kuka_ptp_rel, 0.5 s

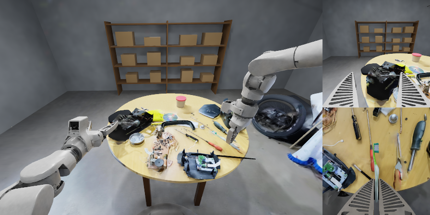R joints 48 -49 -136 -88 96 -63 14, 376 -326 91, 5 4 -100, 55 -83 0, 9. L joints 99 1 -18 -151 -8 46 -11, 387 312 203, 97 0 -24, 0 -100 0, 118. Base. Camera -121 24 590, 86 1 -51, 0 -100 -1

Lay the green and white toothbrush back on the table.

R: PTP_REL {A1 -2.06, A2 3.05, A3 -7.03, A4 9.39, A5 -23.26, A6 14.63, A7 25.00}
R: GRIP(4.7)
